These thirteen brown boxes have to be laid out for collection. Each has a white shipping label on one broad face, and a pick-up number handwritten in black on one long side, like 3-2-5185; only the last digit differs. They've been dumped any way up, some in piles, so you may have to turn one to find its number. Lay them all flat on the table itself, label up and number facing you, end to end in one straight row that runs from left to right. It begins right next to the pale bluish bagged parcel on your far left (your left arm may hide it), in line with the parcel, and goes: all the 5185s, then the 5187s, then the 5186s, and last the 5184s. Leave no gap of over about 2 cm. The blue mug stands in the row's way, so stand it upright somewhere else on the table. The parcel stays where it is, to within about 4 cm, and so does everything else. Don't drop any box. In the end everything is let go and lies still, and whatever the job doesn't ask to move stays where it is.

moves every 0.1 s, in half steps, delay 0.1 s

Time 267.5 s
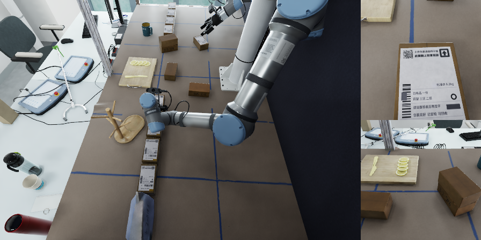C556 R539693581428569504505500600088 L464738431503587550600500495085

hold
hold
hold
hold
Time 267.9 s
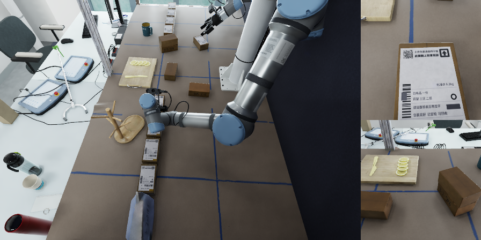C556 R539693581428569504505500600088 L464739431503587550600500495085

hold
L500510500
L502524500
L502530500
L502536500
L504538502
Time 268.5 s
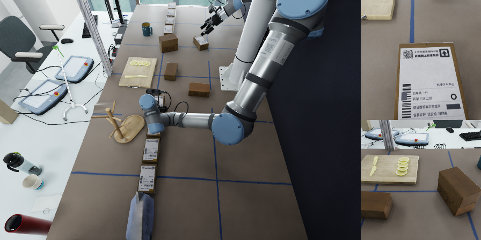C556 R539693581428569504505500600088 L463741431503587550600500495085

L502532502
L502528502
L502520502
L502514502
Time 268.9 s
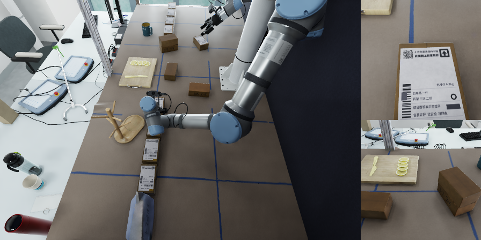C556 R539693581428569504505500600088 L463744431503587550600500495085

L504510502500500500514
L504506502
L504504500
L504502500
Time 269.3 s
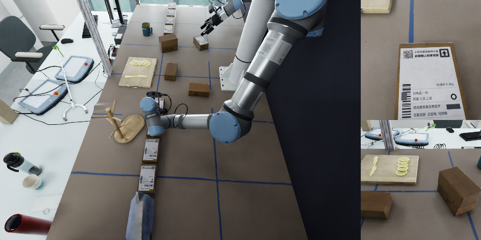C556 R539693581428569504505500600088 L463745431503587550600500495085

L501490494
L501478486
L500466480
L496458476
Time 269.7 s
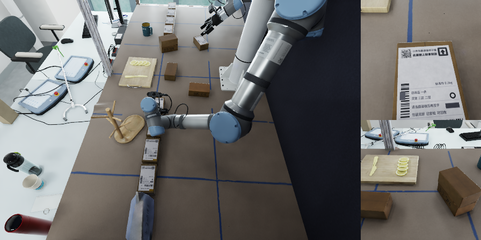C556 R539693581428569504505500600088 L464745431503587550600499495088

L495454474
L495452472
L495450472
L495450472
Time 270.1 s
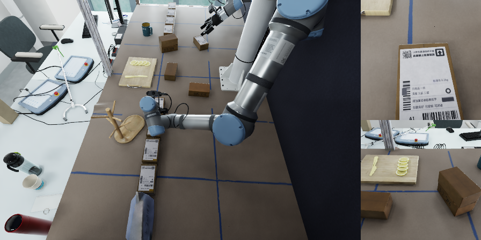C556 R539693581428569504505500600088 L464740428503587550600499495088

L496460478
L494472484
L495482490
L495488494
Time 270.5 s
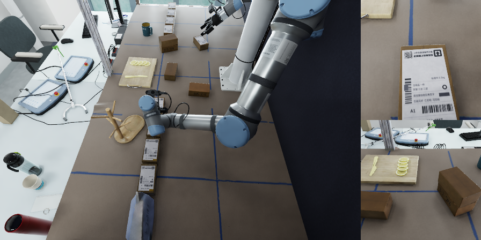C556 R539693581428569504505500600088 L464736426503587550600499495088

L496490496
L496492496
L498494496
L498496498
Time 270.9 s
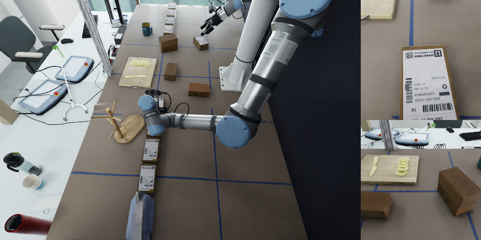C556 R539693581428569504505500600088 L463735426503587550600500495088

hold
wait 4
L507484546502502502500
L522440640508504501500
L545396733516508502500
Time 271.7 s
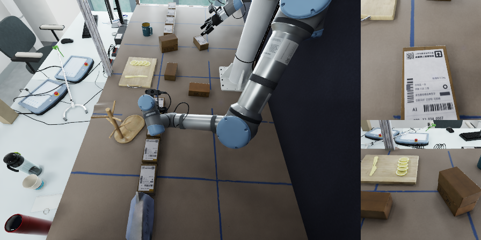C556 R539693581428569504505500600088 L463734427503587550600500495088

L544404715514508503500
L551404704514508501500
L540434639510506501500
L527458588506504499500
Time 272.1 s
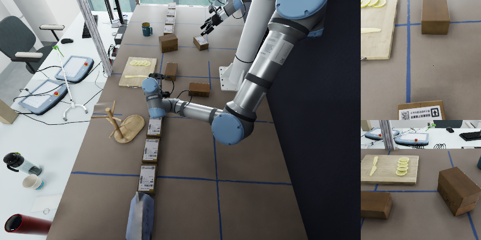C556 R539693581428569504505500600088 L468722453503583555600501492088

L517476551
L509488527
L506496516
L505498510
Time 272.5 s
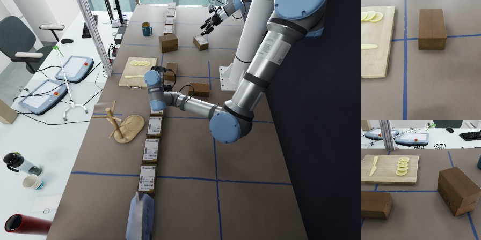C556 R539693581428569504505500600088 L470719459504583556600501491088

L503500506
hold
hold
hold
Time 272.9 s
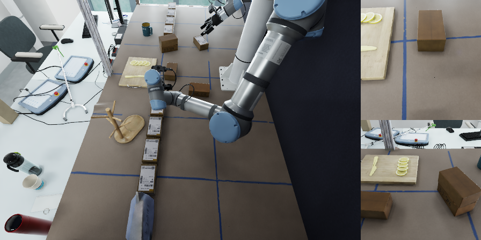C556 R539694581428569504505500600088 L471719460504583556600501490088

hold
L501514526502500500500
L506542600510502501500
L522574697518504498500
L547596785528506497500
L545580747524506496500
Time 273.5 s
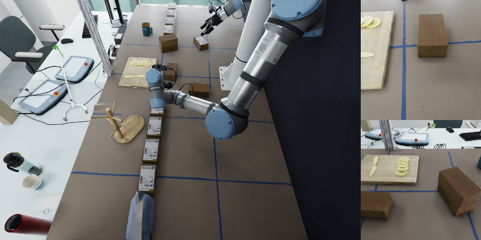C556 R539694581428569504505500600088 L472725475505580560599502489088

L566574761527506493500
L568556716523504494500
L554538657518502494500
L538522601512502497500
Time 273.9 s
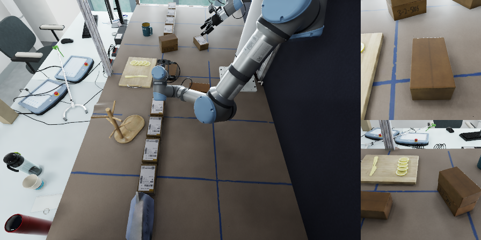C556 R539694581428569504505500600088 L479733504508573568599501487088

L522512554506500497500
L511506525
L505504512
L500502504
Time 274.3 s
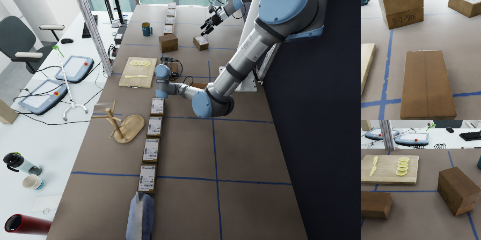C556 R539694581428569504505500600088 L482734511509571570599500487088

hold
hold
hold
hold
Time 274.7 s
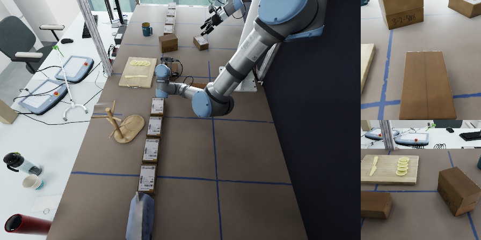C556 R539694581428569504505500600088 L482735511509571570599500487087

L500504504503492510500
L503510510504482520500
L505514514505474530500
L508518517506466536500
L506524521503474528500
